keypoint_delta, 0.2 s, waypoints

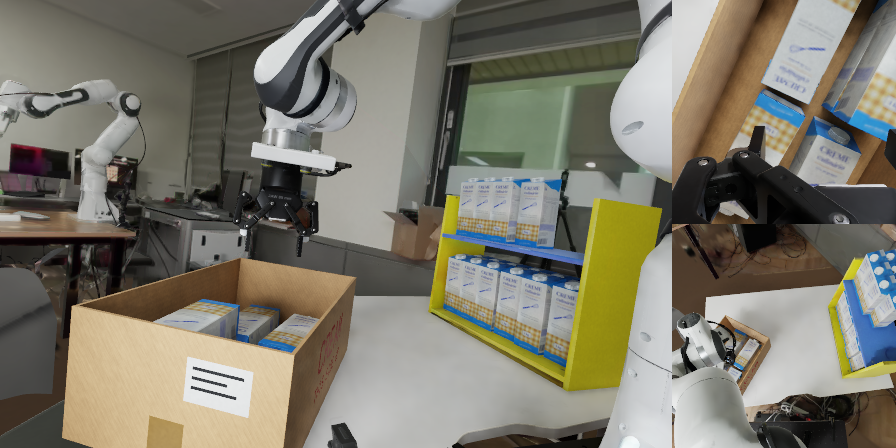R -99 113 628, 3 98 -17, -97 -1 -23, 87. Camera 359, 1 7 100, 99 -12 0

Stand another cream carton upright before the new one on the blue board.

R483502452504500502491503524
